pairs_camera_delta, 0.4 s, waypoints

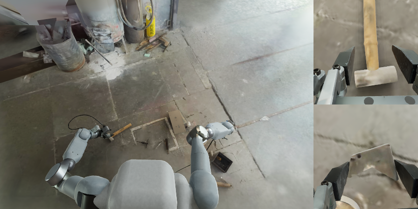R 542 268 1426, 13 34 93, 66 67 -34, 65. L -398 249 1416, 47 9 88, 55 74 -37, 52. Camera 1462, -1 -44 -90

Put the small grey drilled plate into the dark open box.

R: position x=+0 y=+73 z=-111 rotation rx=+0.1 ry=+0.2 rz=+0.2 grip=-14 | L: position x=+0 y=+0 z=+0 rotation rx=+0.0 ry=+0.0 rz=+0.0 grip=+1
